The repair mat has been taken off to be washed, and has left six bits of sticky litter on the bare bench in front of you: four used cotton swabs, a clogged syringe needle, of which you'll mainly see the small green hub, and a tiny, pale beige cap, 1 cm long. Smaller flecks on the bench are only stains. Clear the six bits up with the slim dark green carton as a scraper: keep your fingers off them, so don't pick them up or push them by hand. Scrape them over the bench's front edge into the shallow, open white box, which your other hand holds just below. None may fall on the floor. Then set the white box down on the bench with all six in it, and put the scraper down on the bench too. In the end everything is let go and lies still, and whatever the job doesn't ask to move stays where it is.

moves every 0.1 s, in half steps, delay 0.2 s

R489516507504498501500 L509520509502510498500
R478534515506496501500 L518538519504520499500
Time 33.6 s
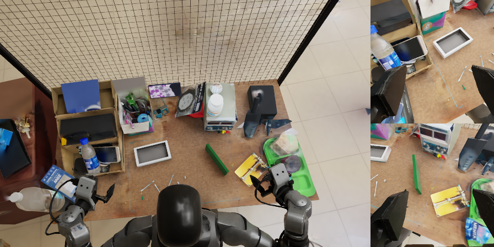C568 R565718296464562570590502544080e577710230 L427720289526558577595500468080e423717224

R467546520508494503500 L525552526506528499500
R463550519506494503500e490528488 L527554526504530501500
R463550517504494501500e488522486 L527552526504530501500
R461546519504492501500 L525550526504530501500
R461540521504492501500 L525550526502528500500
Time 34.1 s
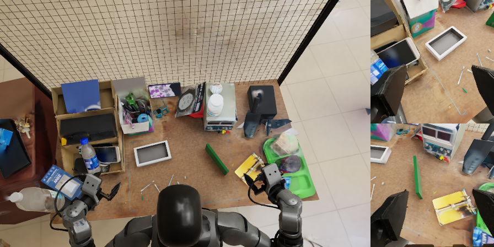C568 R558728300461558572589502546080e575717230 L433731294543554572586499450080e424722224

R463540521504492501500 L525552526502530502500
R467540520500494498500 L527550526500532502500
R467540520501494496500 L528548528499532504500
R467538520497494493500 L528548528497532506500
R467536520497494493500 L529546526497534506500
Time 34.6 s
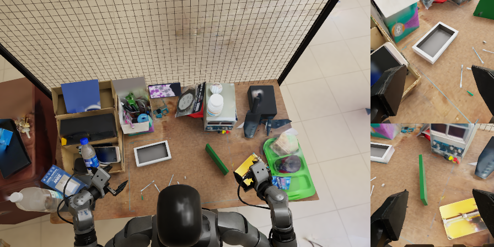C568 R552735304458556571587502550080e575721232 L437740300556553563576498435080e423724228

R467534518495494493491e511496524 L527544524495532507493
R466534515493494493491e512490526 L527542524495532509493
R466528515493492493489 L527538522495530509490
R464524513491492495494 L523534521495530509493
R468522514491494495491 L522530519492528511491
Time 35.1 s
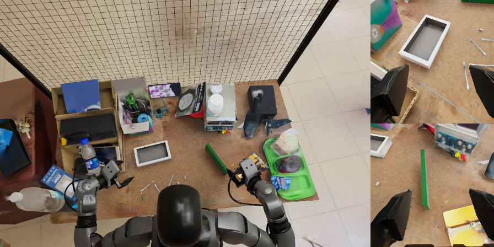C568 R545742308458560568585500552069e576722238 L443749306566558547558499419072e419724238

R470522512487494492494 L522526519494526513494
R475522509487494492492 L520524517494524513492
R477520507487494492495 L518522517494524513495
R486514502491498495500 L511514510494516511500
R488510502491496495495 L509512507494514511494
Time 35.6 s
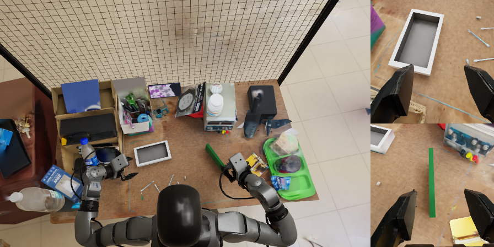C568 R539746311459567562583499556057e579720247 L448755311569565530541499409060e418722249

R488508502493496495495 L509508507496514512494
R487506506493496495500 L508504513498514512500
R490506503494498497500 L503504508499510508500
R492502503497498495495 L503502508501508508495
R492502503497498495495 L505500511501510508495
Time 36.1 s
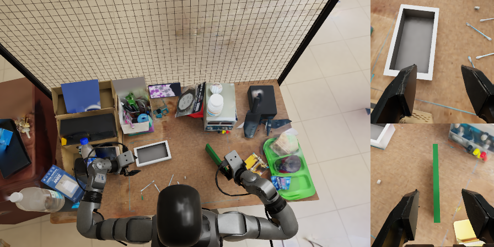C568 R537748312460572557582500557052e579718252 L450758312567571521533497406053e418722255

R489500507497496495500 L508498513503512508500
R489502507495498495500 L508500513501510508500
R491500505 L507498509501508506500
R496498501 L503494507501504504500e499488510
L501492504e497488504
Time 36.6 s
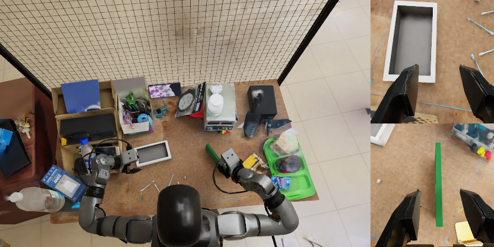C568 R535749313461574555581500558048e580716256 L451759313565574516526498404050e419722258

R500494502 L501490506
R499494504 L503486508506502499500
R499494504 L503484508506502499500
R500494502 L501488506
R500496502 L501490506
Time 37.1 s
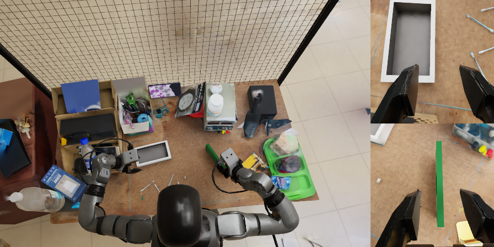C568 R535749313461575554581500558048e580716256 L451760313564575515526497403050e419722259

L499494504
hold
hold
hold
R497520506497500495492 L511520506500500500491
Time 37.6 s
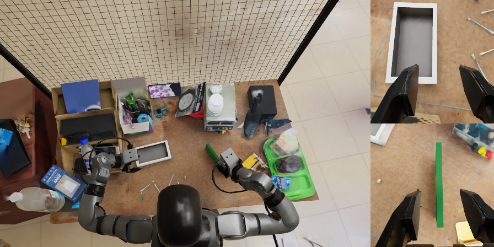C568 R535749313461575554581500558047e579716258 L451759314565574516525499403048e420723260

R496542512491500493492 L523538509500502500491
R496562512485502490489 L531556512500502502486
R499572510481504489493 L531564510497502504490
R495564503485502494500 L521556507497502504494
R496552499490500497500 L514546502
R498532498 L504528499
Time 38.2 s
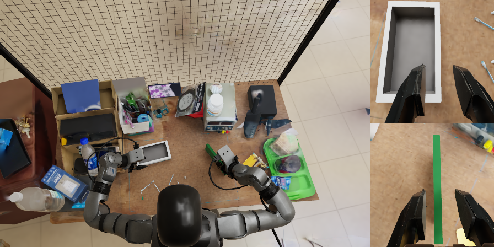C568 R534758316466580549582500557035e578718262 L457767316566574515524499403033e421727262

R496514499 L504516499
R496506499500498500488 L502508498500500500492
R494504497500498502488 L504506499500500500492
R494502499500498502493 L504506499500502500495
R494502499 L504504499
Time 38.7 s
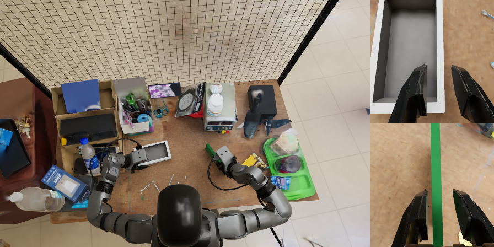C568 R535762316468581548582499557024e577720263 L457770316565575516525499403026e422729263

R496502499 L502504498
hold
R498500500500500500476 L500502498500500500476
R498500500500500500476 L500500500500500500476
R498500500500500500489 L502500500500500500488
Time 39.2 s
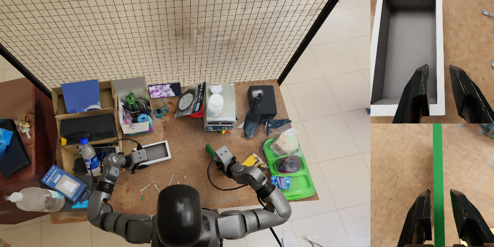C568 R534762316467581548582500557011e577721263 L458771316565575515524499403013e423729263

R500500500500500500491 L500500500500500500493
R500500498500500500491 L500500500500500500493
R500500500500500500491 L500500500500500500493
R500486500 L500486500
R500472500 L502472500
R498452498 L500452500
R502440498 L500436502
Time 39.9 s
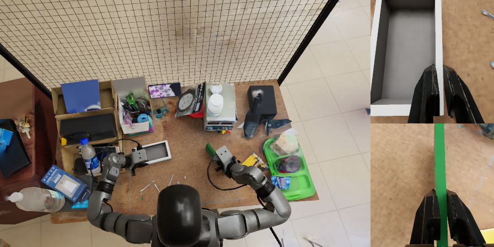C568 R534759316466581548582500557010e577719264 L457769316564576514524498403008e422728263

R503458496 L503448505
R503480496 L503470505
R504496501 L503486505
R506498501 L499488506
R506498501 L499488506
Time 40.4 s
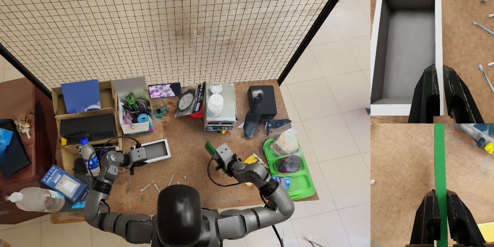C568 R533753316466581548581500558010e578716266 L458764316564576514524497403008e421725263

R506498501 L499488506
R504498503 L499490504
L500494502
hold
hold
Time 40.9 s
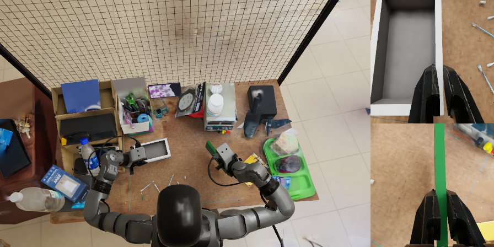C568 R534753316466581548582500558010e578715266 L458762316565575515524499403008e421725262

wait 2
R496500497500492500491 L495498479
R493500495500482500491 L492496456500502500493
R492500497502476498491 L490494444500506500493
R492498499502476498491 L495488447502508498493
R488498496502474500491 L494486455505506497493
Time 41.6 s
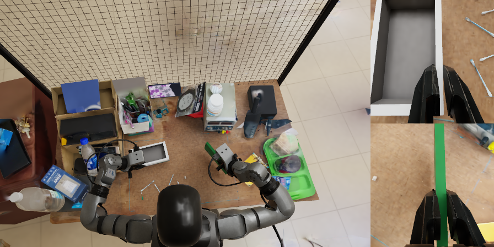C568 R533753315463582544577501563010e578715266 L456763309564576513523497403008e419722258

R488498496502474500491 L491486460505504497493
R488500496502474500491e502488498 L491486466505504497493
R490498499502474500491e502484500 L491488466504504499493
R490498497504472501491 L487490462504506499493
R486498498504470501491 L486490460504506499493
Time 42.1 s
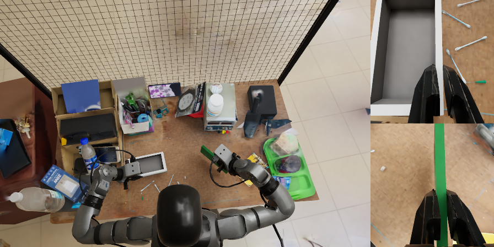C568 R531753314454581535563502578010e578714266 L453761298565575511520497402008e417717247

R488500496504468499491 L480490457506506499493
R487502494502466498491 L476492454506506501493
R489500494502464498491 L468494443504506503493
R487500494502462498491 L463496436504508503493
R494502497502472498491 L471498449502506502493
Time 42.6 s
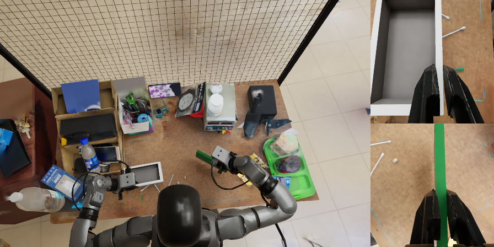C568 R527752312445581523541502591010e578711267 L448760287566574510516498401008e418716236

R494502497502474498491 L472500454502506502493
R492500497502476498491 L472502454500504502493e508478469
R492498497504474499491 L471506449e509472467
R494502497502480500491 L481502463498504500493
R494502497502482500491 L485498476
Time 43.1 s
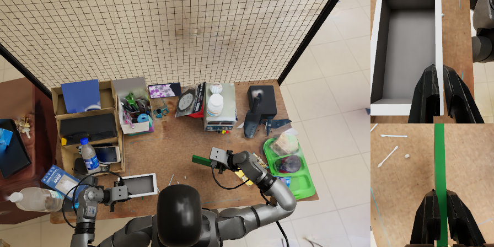C568 R525752311442581513524501597010e578710269 L443760276565576506511498401008e420716228

R494500499502484500491 L488502472
R492498499502484500491 L486504470e504474488
R492500499502486500491 L488506474494498497493e499468494
R492500499502488500491 L491504479
R492500499502490502491 L492502487
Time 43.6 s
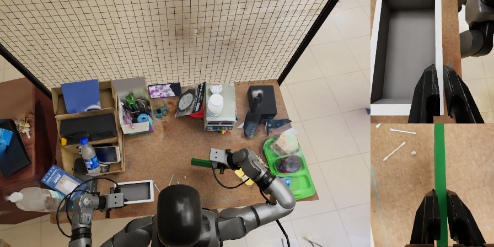C568 R525752311442581507514501599010e577710270 L440760272565576505508499400008e421712225

R490500499502490502491 L493504481496498497493
R490500499502488502491 L491504477e501478496
R492500501502490500491 L493504479496496499493e500472498
R494498501502494500491 L494504485496496497493
R494498501 L497502495
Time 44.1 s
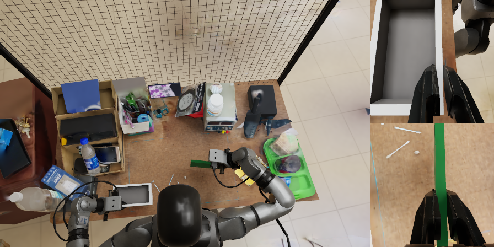C568 R524752310441581504508501600010e577710271 L439760269565576504506500400008e421709225

R494500501 L497504493496494497493
R496500501 L499506490494494497493
L499506490494494499493
L499504490494496499493
L499502494
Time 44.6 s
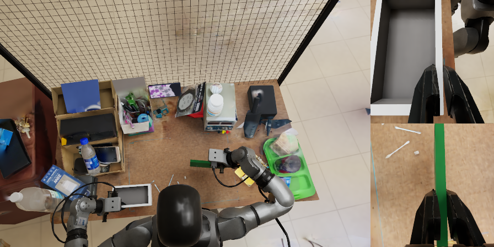C568 R524752311441581504507501600010e577711271 L439760270566575506507501400008e421707225

hold
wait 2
R493500495500488502491 L496502469
R489500492500476502491 L495502439
R485502490500470500491 L494502426
R486504486500464498491 L495502424502506502493e525478465
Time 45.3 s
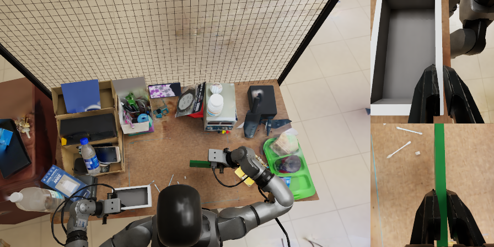C568 R522752310440580499499500600010e576711273 L438760263567574506511498401008e423706222

R484506484498460498491 L493502422502506502493e522472471
R490506488498468500491 L492502442
R490506486498468500491 L494506443
R488506484500464498491 L496510431
R488504488500470500491 L497510437e512482490
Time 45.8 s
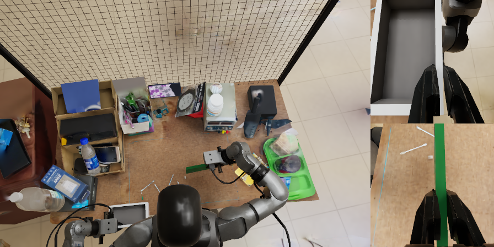C568 R519752308442580485476501597010e573713277 L437760251566575506508501400008e428703215

R490504488500468498491 L495520439e502488500
R486504486498462500491 L495532439494502499493
R480504483500454500491 L496556443492498499493
R482506481498452498491e473492535 L497572449486498498493
R484506482500452498491e473486535 L499582462482498497493
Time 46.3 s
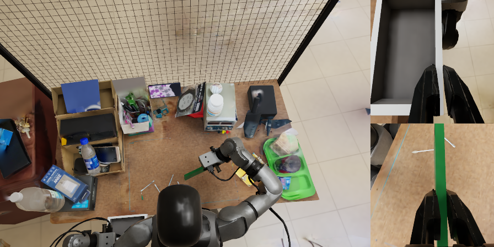C568 R515752305447579470450500587010e569715282 L436765239566575507509501400008e429706214

R485506480496454497491 L501586468480498497493
R487506478494468501491 L504560470482498499493e492534517
R486502484496468501491 L504558474482498499493e491532519
R486502484498462500491 L503562480482498499493
R480502485500452500491e461478535 L504560499486492498493
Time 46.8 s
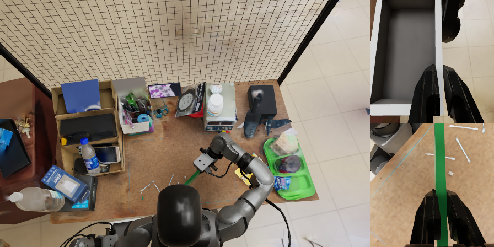C568 R511753302461580455424500566010e562714290 L435782237566575504512494401008e429719216

R484504482498452500491 L506544499484490498493
R483504477494452501491 L513522510490486499493
R481506475494452501491 L519512523494486499493
R483506479496454499491 L531502527500488500493
R485508480494454499491 L535500525502492502493
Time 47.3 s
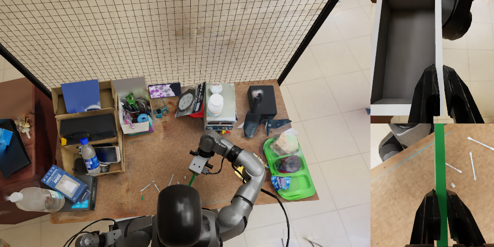C568 R507753299478581446407500537010e554710295 L437789241567574508522490403008e430724218

R488510484494460499491 L540498516
R493512489496468499491 L539500512502502502493
R497512493496476501491 L536500505
R497504495498486502491 L522500499
R496502497498488502491 L519500497498506502493
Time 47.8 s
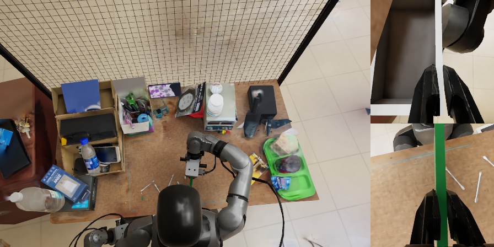C568 R504756296496580440400500507010e543706300 L444789247566574513526493404008e432723214

R496504499498490500491 L517502494498506502493
R494504499498490500491 L521502495498506500493
R496504499498492500491 L519502493
R498502500498492502491 L521500491496506499493
R496502499498492502491 L521500491496506499493
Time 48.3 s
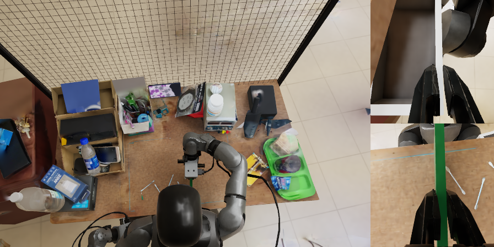C568 R503757295502580440400501498010e539706301 L447789248565575512525494403008e433723213

R496502499500492500491 L521502493496506499493
Re482488501 L515502492
Re488488500 L511502491
L507500491
L507500491
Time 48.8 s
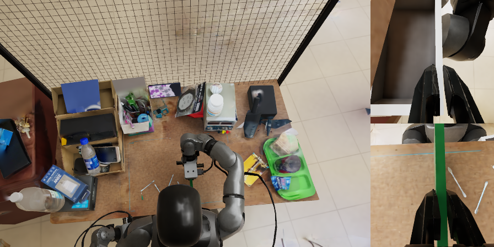C568 R503758295506580440400501491010e536705301 L449789248565575511524493403008e434722212

R496498501 L507500491
L507500491
L505502491
L503500494
hold
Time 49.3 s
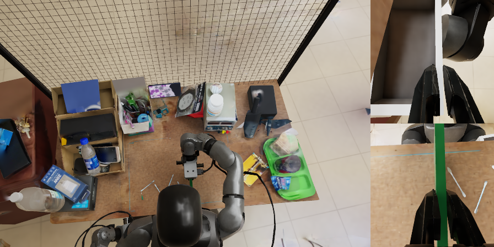C568 R503758295505580440400501492010e535704301 L450789247566575509523492403008e434722212

hold
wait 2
R500510500500500500507
R500522500
R500526500
R502528500
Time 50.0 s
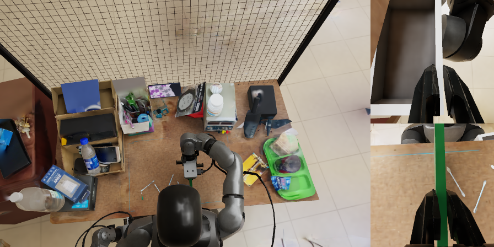C568 R502758295504579439400500493010e534705301 L450789247566575509522492403008e434722212

R490518501e476502501
R478512497500502498500e468496499
R466504497
R458504496498506500500
R452504495500506500500
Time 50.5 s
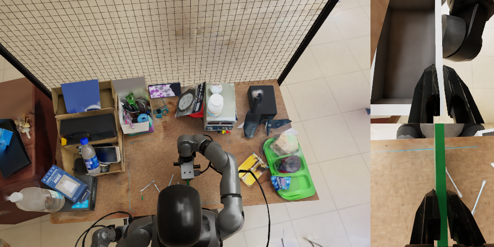C568 R497762294505580440400500492010e528707301 L450789247566575509522492403008e434722212

R450502497500508500500
R450502497500508500500
R444502496500510502500
R448502497498510500500
R450502497498512498500
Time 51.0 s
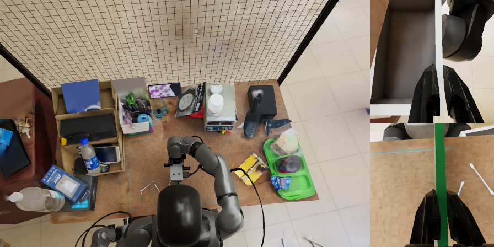C568 R486762293503580440400500495010e520709299 L450789247566575509522492403008e434722212

R450502499498518500500
R448504499500522500500
R449504501500526500500
R447504501498528498500
R443504500498532500500
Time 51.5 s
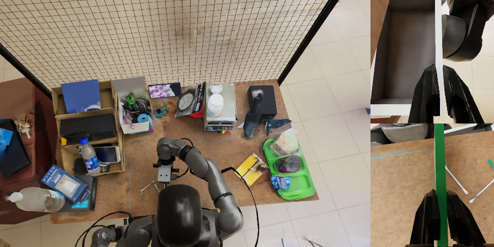C568 R475762292496580440400500507010e512712296 L450789247566575509522492403008e434722212

R445504502498534500500
R449506503498534498500
R447506505500536498500
R445506504500536500500
R445506500500534500500
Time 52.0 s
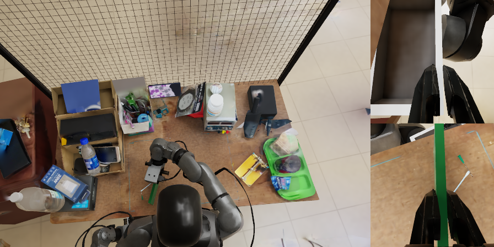C568 R463762292483580442404500529010e508712293 L450789247566575509522492403008e434722212

R467488503500528498500
R488472502500522498500
R507470507496524497500
R506478513496532497500
R503490521496540499500
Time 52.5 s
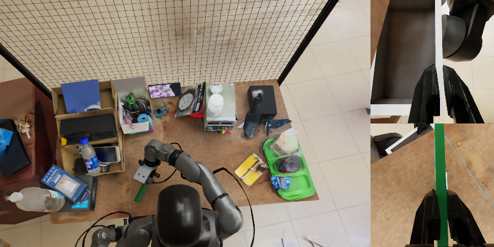C568 R457759293473581448411499545010e508707294 L450789247566575509522492403008e434722212

R502494531498546500500
R501496536498550500500
R501494538498550498500
R499494538498550500500
R500494540500550500500
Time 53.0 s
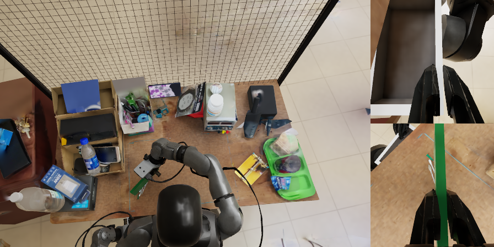C568 R457757300457581459432501573010e516700298 L450789247566575509522492403008e434722212

R500496540500550500500
R500496540500550500500
R501502538500546500500
R503504535500540500500
R502504529500532500500
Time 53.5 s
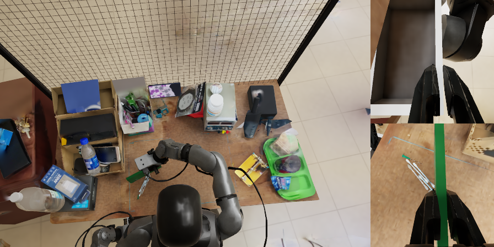C568 R457757306447581475458501591010e519698299 L450789247566575509522492403008e434722212

R505506523500526500500
R505508521498522500500
R505508519498522502500
R503508521500522502500
R503506519500520502500
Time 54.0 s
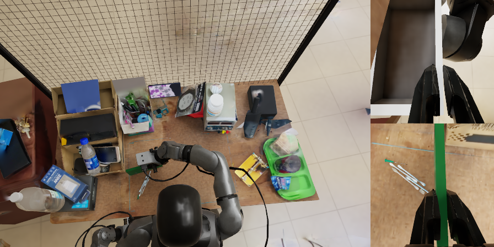C568 R457760310444581486477501597010e520698300 L450789247566575509522492403008e434722212

R504504515500512500500
R505500509500506502500
R503498508
R503498507
R501498506
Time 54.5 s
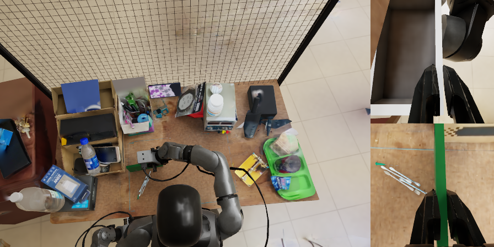C568 R458761312443581489482500598010e521699300 L450789247566575509522492403008e434722212

R501498506
R501498506
R501498504
R501498504
hold
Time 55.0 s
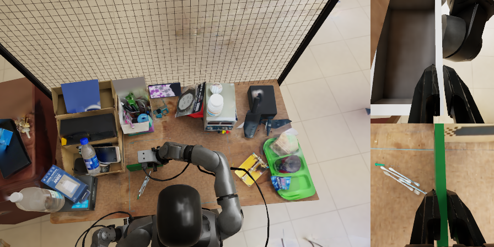C568 R458760312442581490483501599010e521699300 L450789247566575509522492403008e434722212

hold
hold
R498510502
R495520503500502498500
R494524501
R491524491
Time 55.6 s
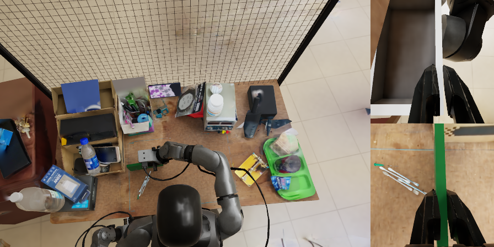C568 R457762313442581491485501599010e521700300 L450789247566575509522492403008e434722212

R495516481
R498512471
R500512456
R501512448
R501512436494498497500
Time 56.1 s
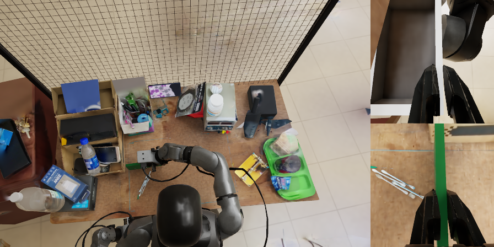C568 R456762313440580495487496599010e521701300 L450789247566575509522492403008e434722212

R500512429492496497500
R502512428491496495500
R502512432491498495500
R504512430491498495500e502518500
R504512428489496494500e502522500
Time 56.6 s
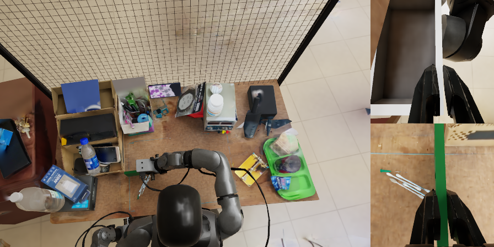C568 R455763304440580496488496599010e522701300 L450789247566575509522492403008e434722212

R504512426487496494500
R506512430487494492500
R505512424483496494500
R505512422483496494500
R505510436485494494500
